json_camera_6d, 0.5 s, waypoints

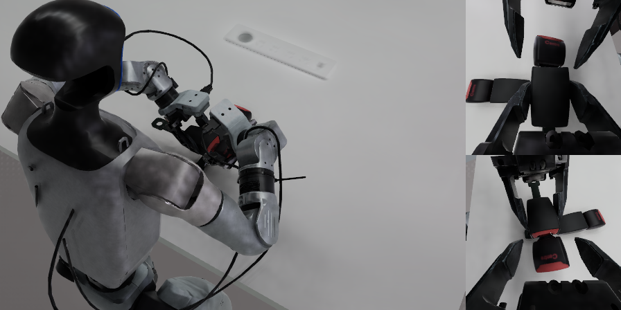R -25 -18 1145, -51 6 86, 68 -58 44, 82. L -62 -29 1166, 61 74 30, -52 65 -55, 51. Camera 954, -1 -63 -77
{"right": {"position": [-0.025, -0.018, 1.145], "rotation": [-0.524, -0.813, -0.256, 0.683, -0.580, 0.445], "gripper": 0.082}, "left": {"position": [-0.062, -0.029, 1.166], "rotation": [0.598, -0.176, -0.782, -0.524, 0.653, -0.547], "gripper": 0.051}}

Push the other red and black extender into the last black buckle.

{"right": {"position": [-0.003, -0.007, 1.129], "rotation": [-0.515, -0.824, -0.235, 0.697, -0.562, 0.445], "gripper": 0.082}, "left": {"position": [-0.065, -0.032, 1.171], "rotation": [0.616, -0.184, -0.766, -0.495, 0.666, -0.558], "gripper": 0.009}}
